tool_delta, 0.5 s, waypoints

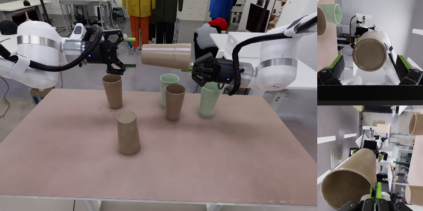R 102 272 576, -99 -6 9, -5 100 7, 4. L -71 229 590, 100 3 7, 3 -100 7, 83. Camera 555, 2 61 79, 100 -3 0

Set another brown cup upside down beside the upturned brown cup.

R501498500501501500496 L495503546498499499500
